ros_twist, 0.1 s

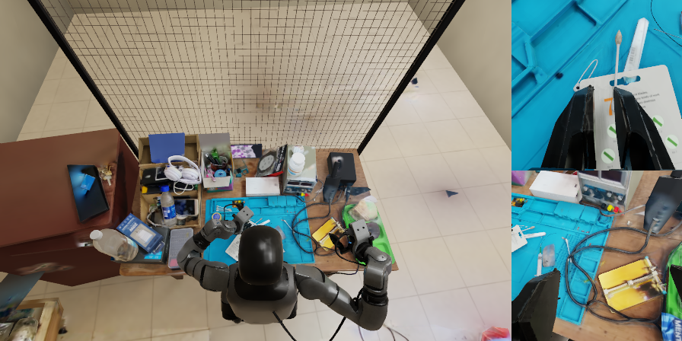R 163 -276 235, 72 34 -61, 38 -92 -6, 80. L 251 48 33, 41 -51 -75, -72 -69 8, 13. Camera -120 36 1118, 50 -1 -86, 1 -100 2

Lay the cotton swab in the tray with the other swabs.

right_twist: {linear: {x: 0.000, y: 0.000, z: 0.000}, angular: {x: 0.00, y: 0.00, z: 0.00}}
right_gripper: {position: 0.080}
left_twist: {linear: {x: 0.000, y: -0.032, z: 0.007}, angular: {x: 0.02, y: -0.05, z: -0.11}}
left_gripper: {position: 0.012}
